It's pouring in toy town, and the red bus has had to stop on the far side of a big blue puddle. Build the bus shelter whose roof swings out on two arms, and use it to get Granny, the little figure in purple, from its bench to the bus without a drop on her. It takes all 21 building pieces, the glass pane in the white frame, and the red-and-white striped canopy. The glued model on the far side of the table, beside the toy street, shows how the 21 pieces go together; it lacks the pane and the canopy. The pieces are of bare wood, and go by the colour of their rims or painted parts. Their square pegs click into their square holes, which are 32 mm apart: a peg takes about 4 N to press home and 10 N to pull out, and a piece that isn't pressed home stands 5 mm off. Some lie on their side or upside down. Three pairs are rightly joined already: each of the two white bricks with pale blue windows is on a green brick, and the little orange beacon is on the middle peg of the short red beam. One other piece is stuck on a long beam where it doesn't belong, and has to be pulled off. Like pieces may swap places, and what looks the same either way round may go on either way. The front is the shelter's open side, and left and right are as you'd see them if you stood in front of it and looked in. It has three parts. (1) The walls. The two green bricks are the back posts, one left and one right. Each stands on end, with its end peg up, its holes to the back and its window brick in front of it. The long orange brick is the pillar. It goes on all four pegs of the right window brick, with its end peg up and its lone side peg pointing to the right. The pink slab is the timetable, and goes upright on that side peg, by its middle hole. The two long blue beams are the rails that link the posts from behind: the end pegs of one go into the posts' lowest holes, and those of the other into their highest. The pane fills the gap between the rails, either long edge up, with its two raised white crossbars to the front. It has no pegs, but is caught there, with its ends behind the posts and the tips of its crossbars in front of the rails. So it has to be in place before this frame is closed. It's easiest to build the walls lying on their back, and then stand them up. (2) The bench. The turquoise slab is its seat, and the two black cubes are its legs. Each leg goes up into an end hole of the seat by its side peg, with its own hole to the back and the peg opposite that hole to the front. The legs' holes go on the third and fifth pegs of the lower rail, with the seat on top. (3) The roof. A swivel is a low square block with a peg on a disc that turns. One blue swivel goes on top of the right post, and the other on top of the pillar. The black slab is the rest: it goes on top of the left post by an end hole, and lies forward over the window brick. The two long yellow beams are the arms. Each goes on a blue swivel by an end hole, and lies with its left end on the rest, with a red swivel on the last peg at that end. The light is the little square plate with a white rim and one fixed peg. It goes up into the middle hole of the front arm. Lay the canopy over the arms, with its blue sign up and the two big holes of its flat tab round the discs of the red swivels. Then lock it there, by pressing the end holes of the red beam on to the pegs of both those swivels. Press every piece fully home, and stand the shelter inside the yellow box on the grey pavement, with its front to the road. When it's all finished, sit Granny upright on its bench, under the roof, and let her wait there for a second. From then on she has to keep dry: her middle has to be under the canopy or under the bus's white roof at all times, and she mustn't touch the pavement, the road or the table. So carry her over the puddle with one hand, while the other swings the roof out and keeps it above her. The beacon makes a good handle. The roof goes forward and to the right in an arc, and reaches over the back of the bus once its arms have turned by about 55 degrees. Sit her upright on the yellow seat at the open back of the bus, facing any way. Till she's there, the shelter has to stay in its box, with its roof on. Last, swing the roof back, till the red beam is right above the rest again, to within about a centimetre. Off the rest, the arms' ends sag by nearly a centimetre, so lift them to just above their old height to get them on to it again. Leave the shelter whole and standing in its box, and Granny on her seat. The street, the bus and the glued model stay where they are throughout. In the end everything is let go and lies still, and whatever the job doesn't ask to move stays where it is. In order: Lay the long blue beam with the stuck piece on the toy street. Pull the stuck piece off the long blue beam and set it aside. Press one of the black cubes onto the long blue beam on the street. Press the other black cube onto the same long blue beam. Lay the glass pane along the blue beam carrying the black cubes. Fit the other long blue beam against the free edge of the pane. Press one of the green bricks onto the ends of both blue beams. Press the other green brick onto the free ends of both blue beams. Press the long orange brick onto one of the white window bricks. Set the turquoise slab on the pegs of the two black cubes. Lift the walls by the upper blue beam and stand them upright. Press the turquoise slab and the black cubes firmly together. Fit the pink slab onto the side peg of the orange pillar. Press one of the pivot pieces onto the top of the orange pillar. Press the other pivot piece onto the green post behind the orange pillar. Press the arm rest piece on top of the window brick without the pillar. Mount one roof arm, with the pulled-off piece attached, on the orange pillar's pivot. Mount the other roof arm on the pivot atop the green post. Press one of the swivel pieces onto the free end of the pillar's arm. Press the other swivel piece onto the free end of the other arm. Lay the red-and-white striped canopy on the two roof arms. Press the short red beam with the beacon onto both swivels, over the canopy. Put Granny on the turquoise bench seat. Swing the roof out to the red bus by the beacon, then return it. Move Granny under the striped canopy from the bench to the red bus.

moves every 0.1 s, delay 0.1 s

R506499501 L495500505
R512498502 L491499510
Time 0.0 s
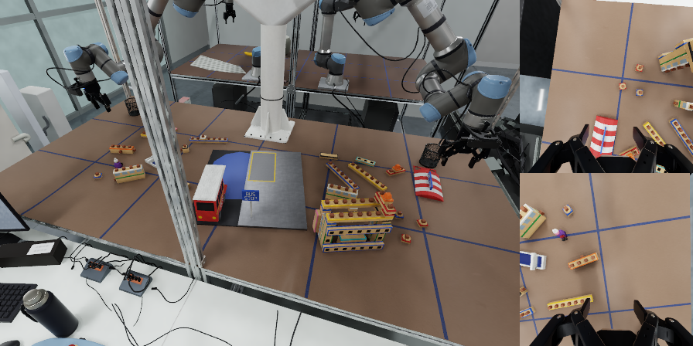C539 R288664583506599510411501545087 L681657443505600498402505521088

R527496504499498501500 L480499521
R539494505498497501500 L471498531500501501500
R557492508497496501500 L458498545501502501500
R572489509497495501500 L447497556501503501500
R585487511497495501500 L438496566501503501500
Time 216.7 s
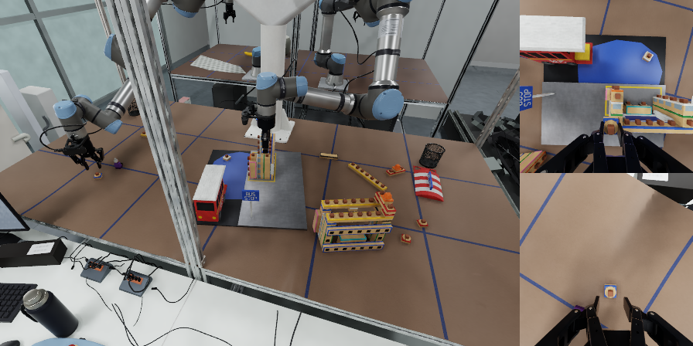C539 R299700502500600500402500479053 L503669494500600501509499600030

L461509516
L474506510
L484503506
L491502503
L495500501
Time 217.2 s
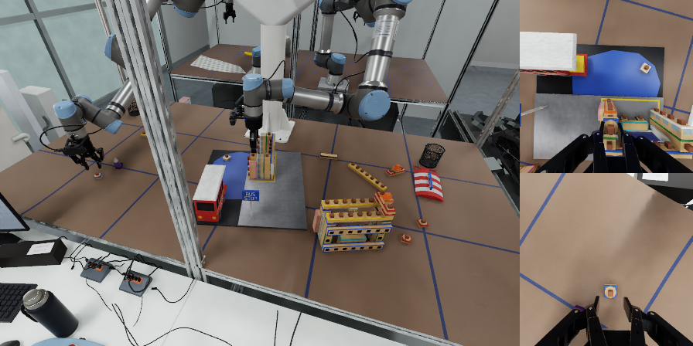C539 R299700502500600500402500479053 L492672498501600501508499600030

L497500500
L498500500
hold
hold
hold
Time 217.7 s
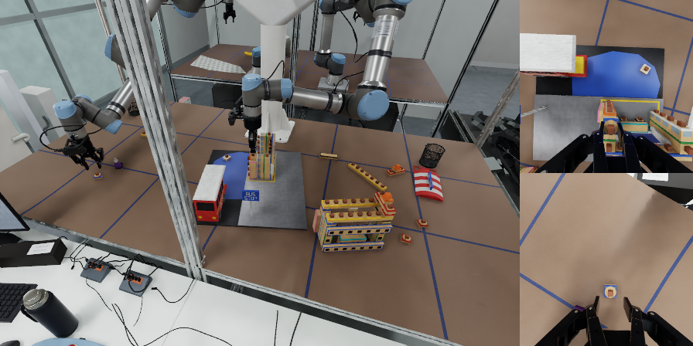C539 R299700502500600500402500479053 L491673499500600501508499600030

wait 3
L501501500
L502502500
L502502500
L502503500
L502503500
L501503500
L501503500
L501503500
L501502499
L502502499
L501501499
L501501500
L501501500
L500501500
L500501500
L500502500
hold
hold
L500502500
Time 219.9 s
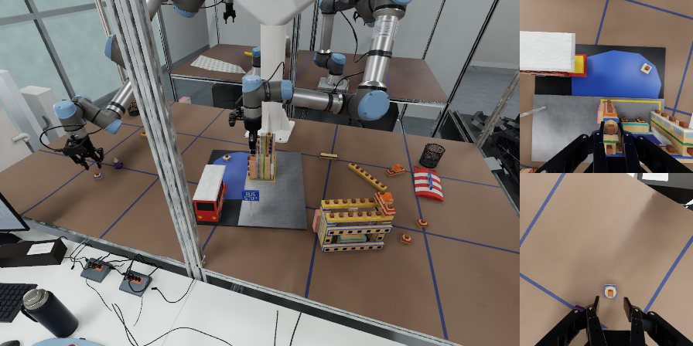C539 R299700502500600500402500479053 L492674498500600501508499600030

hold
L500502500
L500502500
L500502500
L500502500
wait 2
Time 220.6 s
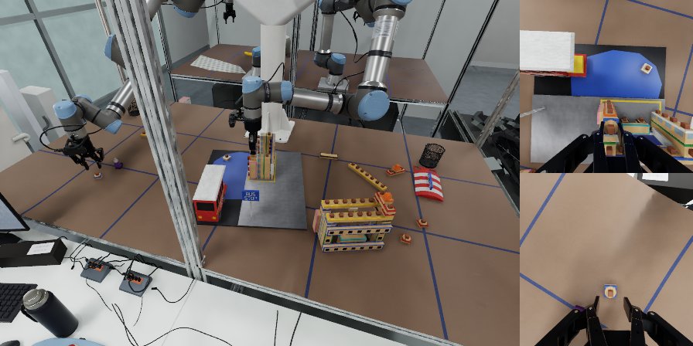C539 R299700502500600500402500479053 L491675498500600501508499600030

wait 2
L500501500
L500502500
L500502500
L500503500
L500503500
L500503501
L500503501
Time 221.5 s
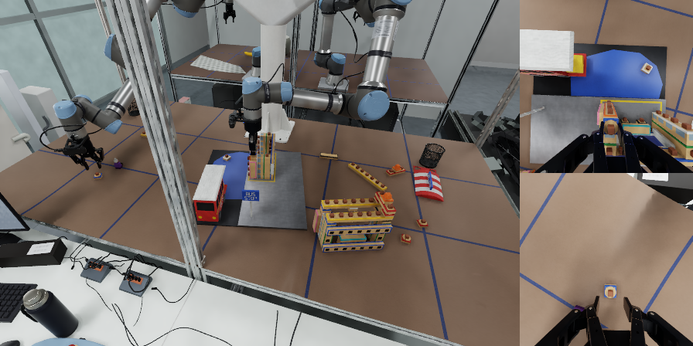C539 R299700502500600500402500479053 L491676498500600501508499600030

L500503501
L500503501
L501503501
L501503500
L501503500
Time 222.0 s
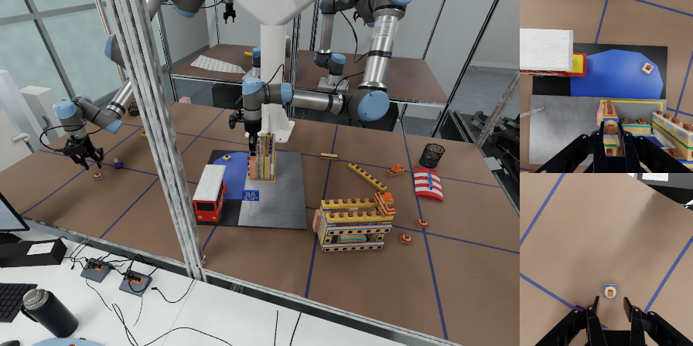C539 R299700502500600500402500479053 L491676499500600501508499600030

L501503500
L502503501
L501502501
L502503501
L502503501
L500500500
hold
L500499500
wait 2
R500507500 L500499500500500500516
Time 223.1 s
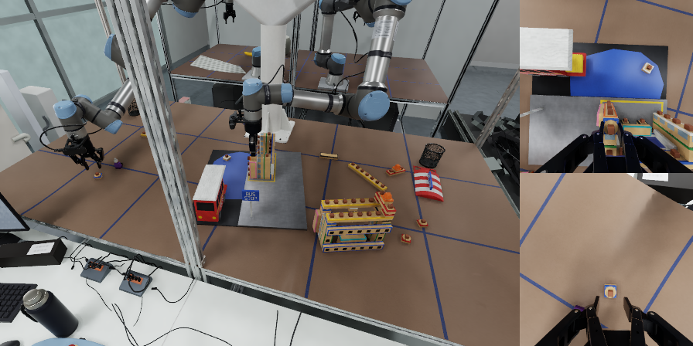C539 R299700502500600500402500479053 L492677498500600501508499600030

R500513501 L500499500500500500516
R500523501 L500499500500500500516
R500531502 L500499500500500500516
R501530502 L500492500500500500515
R501527501 L500485500
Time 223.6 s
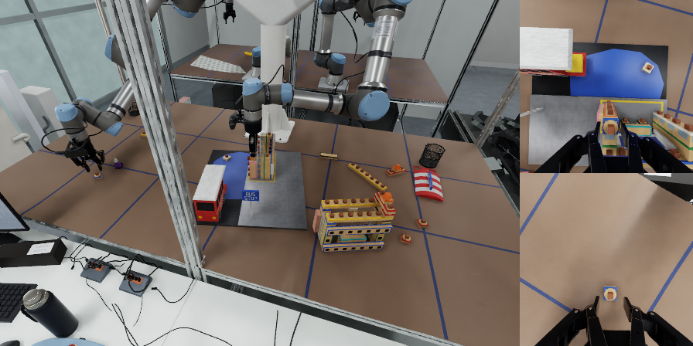C539 R299704502500600500402500479053 L492677498500600501508499600046

R501522501 L501473501
R501518501 L502462501
R501514500 L510462505500501501508
R501510500 L519465508500501501508
R501506500500500500460 L536472515500502501508
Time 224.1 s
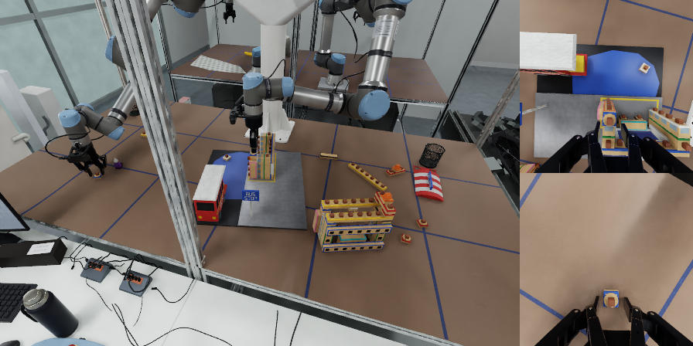C539 R299710502500600500402500479053 L493670499501600501508499600046

R501502500500500500460 L551480520500502500508
R501501500500500500460 L569483527500503500500
L582485533500503500500
R500500500500500500460 L591486538500504500500
R500500500500500500469 L597486541500504500500
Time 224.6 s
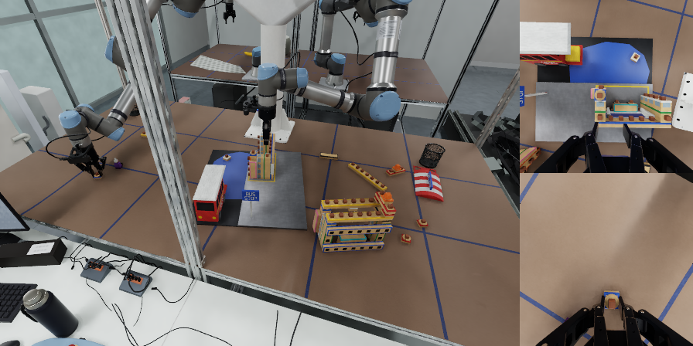C539 R299711502500600500402500479031 L509664505501600501510499599054

R500500500500500500469 L600490542500504501500
R500500501500500500469 L602494543500504501500
L601506542500504501500
L599516542500504501500
L595530540500504500500
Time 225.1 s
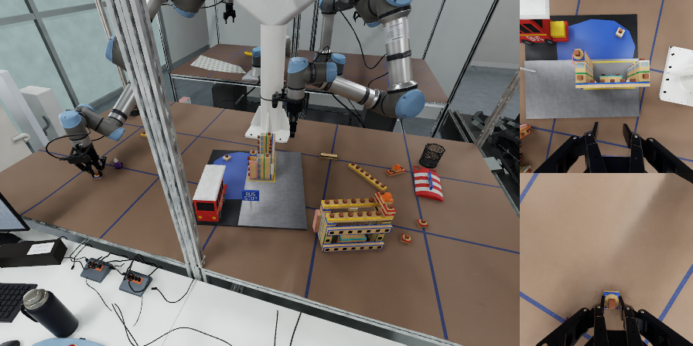C539 R299711502500600500402500479031 L539663517500600500514500599054

L591541539500504500500
L588549537500504500500
L586555536500504500500
L585558536500504501500
L584559535500504501500
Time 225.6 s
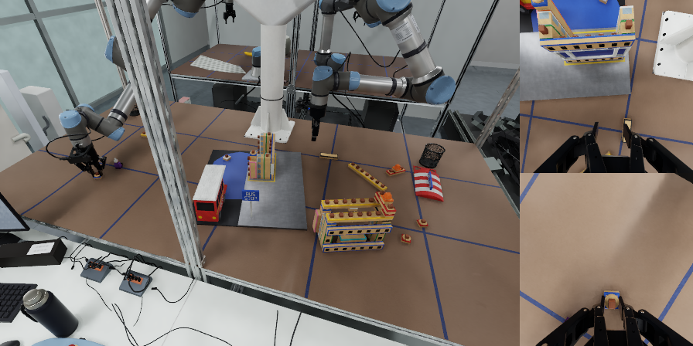C539 R299711502500600500402500479031 L567676528501600500518500598054

L579556533500503501500
L576554531
L566546527500502500500
L557540523
L543531517
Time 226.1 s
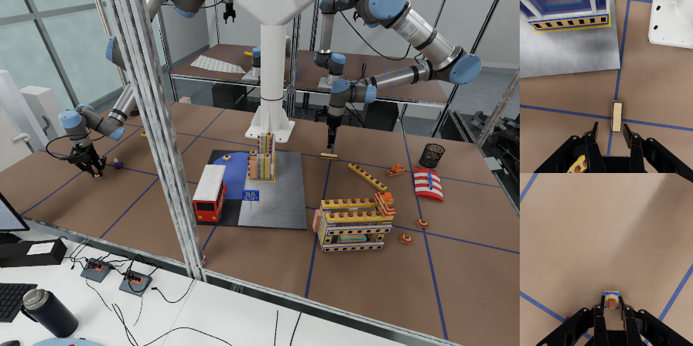C539 R299711502500600500402500479031 L590692538500600500521500598054

L533523513
L521515508
L513509505
L507505503
L503502502
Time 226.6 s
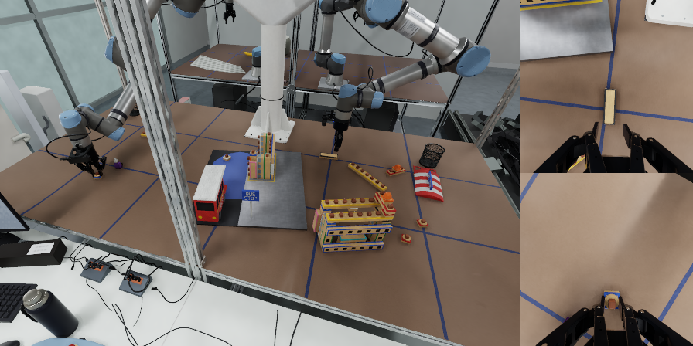C539 R299711502500600500402500479031 L599699541500600500522500598054

L501501501
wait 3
R501493499
R501487499
R506475499
R510466500500498500490
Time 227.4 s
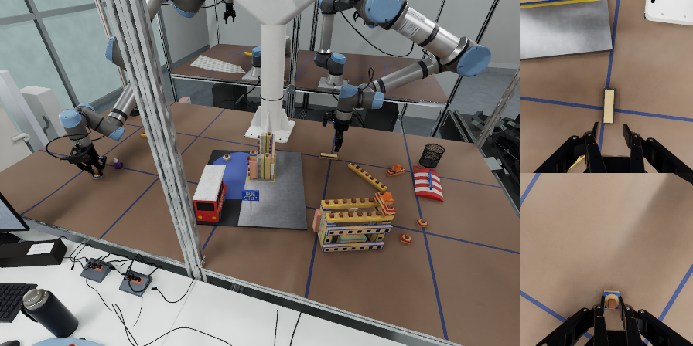C539 R299710502500600500402500479031 L600699541500600500522500598054

R523459501500496500490
R535455500500494500490
R551449500500491500490
R563444500500489500490
R573439500500487500490
